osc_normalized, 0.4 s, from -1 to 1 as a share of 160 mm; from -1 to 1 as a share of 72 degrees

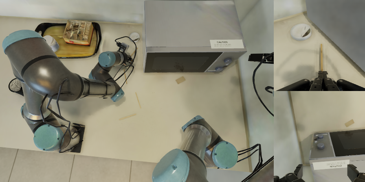R 379 -462 428, 48 0 -88, 0 100 0, 88. L 549 97 40, 52 -29 -81, -49 -87 0, 3. Camera 11 9 1012, 30 1 -95, 9 -100 1

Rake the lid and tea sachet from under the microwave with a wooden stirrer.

[0.000, 0.000, 0.000, 0.000, 0.000, 0.000, -1.00, -0.621, -0.127, 0.044, 0.018, 0.037, 0.049, 1.00]
